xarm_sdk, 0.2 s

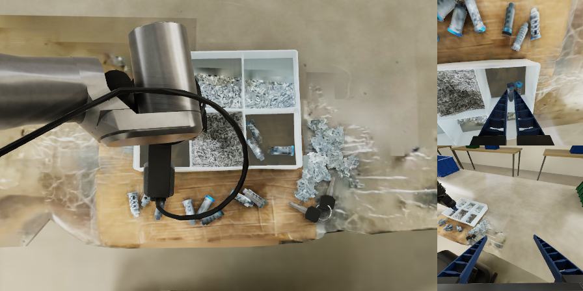R 241 -413 239, 75 31 -59, 39 -92 0, 101. L 352 91 24, 0 11 -99, -2 99 11, 12. Camera 190 -2 893, 15 0 -99, 2 -100 0
right.set_servo_cartesian([241.2, -413.0, 239.1, 179.9, -54.0, 22.9])
right.set_gripper_position(850)
left.set_servo_cartesian([352.4, 90.5, 24.2, 173.8, -0.1, -178.8])
left.set_gripper_position(98)

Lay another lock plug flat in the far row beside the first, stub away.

left.set_servo_cartesian([352.6, 98.0, 21.2, 173.7, -0.2, -178.7])
left.set_gripper_position(41)
